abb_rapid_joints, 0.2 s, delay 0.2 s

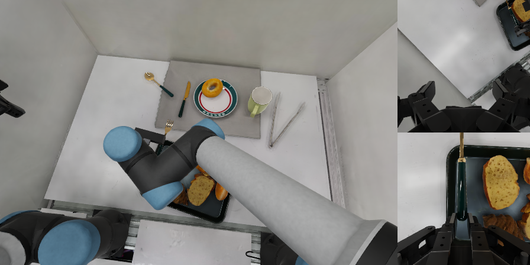R joints -131 -74 113 -129 -90 58, 242 176 104, 0 0 -100, -15 -99 0, 16. L joints -181 -114 103 -77 -90 40, 305 438 407, -1 -1 -100, -65 -76 1, 85. Camera 151 1 765, 34 4 -94, 12 -99 0
T_ROB_R: MoveAbsJ [-130.8,-73.8,112.7,-129.0,-89.9,57.6], vmax, fine, tool0;
T_ROB_R: g_MoveTo 16.0;
T_ROB_L: MoveAbsJ [-180.5,-114.5,102.6,-77.3,-90.4,40.0], vmax, fine, tool0;
T_ROB_L: g_MoveTo 84.9;

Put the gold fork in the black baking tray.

T_ROB_R: MoveAbsJ [-123.2,-73.5,117.8,-134.5,-89.9,65.8], vmax, fine, tool0;
T_ROB_R: g_MoveTo 0.2;
